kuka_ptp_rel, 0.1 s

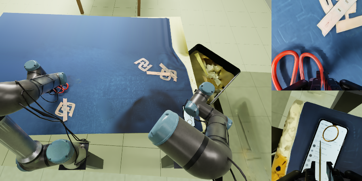R joints 49 -109 151 -132 -90 -57, 280 -418 48, 0 0 -100, -27 96 0, 26. L joints 101 -72 119 -137 -90 -43, 460 575 22, -1 0 -100, -81 59 1, 9. Camera -120 -37 1059, 49 0 -87, -1 -100 0

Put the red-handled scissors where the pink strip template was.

R: GRIP(26.0)
L: PTP_REL {A1 0.00, A2 -0.37, A3 -0.20, A4 0.57, A5 0.00, A6 0.00}
L: GRIP(0.0)
